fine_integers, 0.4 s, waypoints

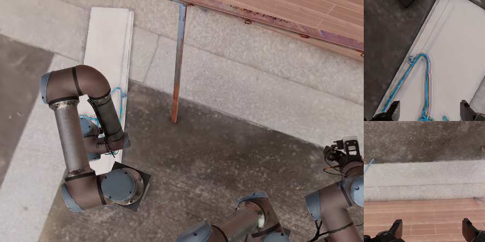R 373 -365 1038, 46 1 -89, 0 100 1, 88. L 172 589 228, 0 0 -100, -71 70 0, 87. Camera 54 78 2508, 15 6 -99, 37 -93 0
37298,-36524,103818,80,26645,185,8758,17216,58892,22838,12141,-28957,32,8685

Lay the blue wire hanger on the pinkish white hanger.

37299,-36526,103820,80,26645,185,8760,17301,58938,22997,12040,-29001,33,8746
